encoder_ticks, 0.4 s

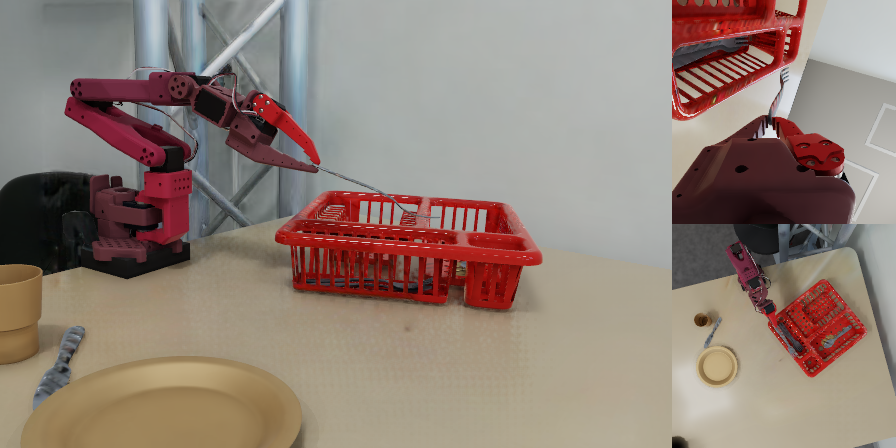R joints -13 -69 67 25 14, 213 36 154, 90 14 -42, 37 29 88, 3. Camera 534 -484 219, -48 85 -22, 86 50 4
1906,1265,2807,2336,2209,3

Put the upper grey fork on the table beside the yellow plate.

2105,1349,2954,2097,2548,0
